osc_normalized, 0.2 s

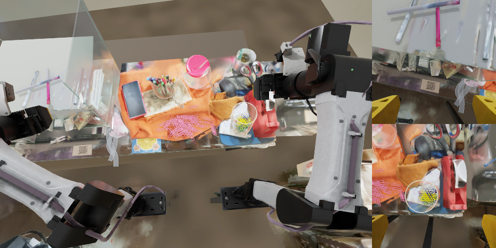R 280 -254 315, 46 1 -89, 2 -100 0, 94. L 228 433 328, 61 13 -78, 22 -98 0, 71. Camera -9 23 798, 38 -2 -93, -7 -100 -1

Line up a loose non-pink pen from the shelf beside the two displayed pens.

[0.000, 0.000, 0.000, 0.000, 0.000, 0.000, -1.00, 0.030, 0.064, -0.019, -0.002, -0.023, -0.003, -0.50]
